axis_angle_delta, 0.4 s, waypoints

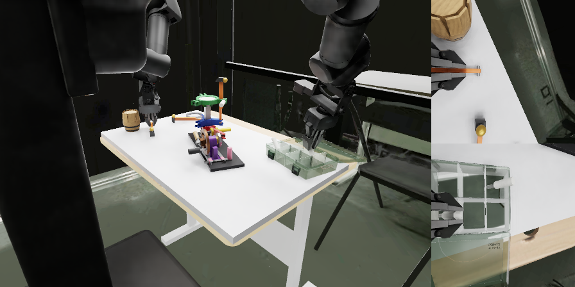R 452 -277 61, 7 28 -96, 98 -22 1, 14. L 218 336 25, 20 39 -90, 90 -45 1, 8. Camera -279 -695 402, 59 71 -40, 77 -64 0

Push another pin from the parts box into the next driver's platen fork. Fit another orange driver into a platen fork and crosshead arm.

right position: 0.3 1.0 4.2; rotation: 0.85 -0.51 -0.09 0.2; gripper: 0.0
left position: 0.6 -0.2 3.7; rotation: -0.84 -0.49 0.25 3.7; gripper: 0.0
